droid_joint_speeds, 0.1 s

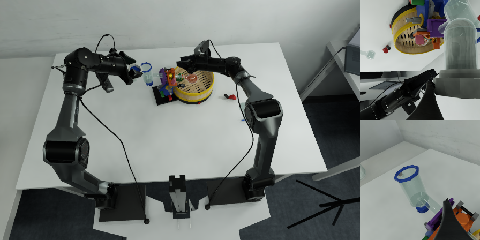R joints 8 117 -93 88 54 -87, 492 -38 245, 40 88 -24, 84 -46 -29, 34. L joints -5 93 -101 -34 69 -115, 396 140 324, 44 -57 -69, 88 43 20, 52. Camera -144 -4 924, 46 -1 -89, -6 -100 -1

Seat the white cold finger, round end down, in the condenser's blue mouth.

[0.00, 0.00, 0.00, 0.00, 0.00, 0.00, 0.65, 0.09, 0.49, -0.55, -0.44, 0.00, -0.10, 0.62]
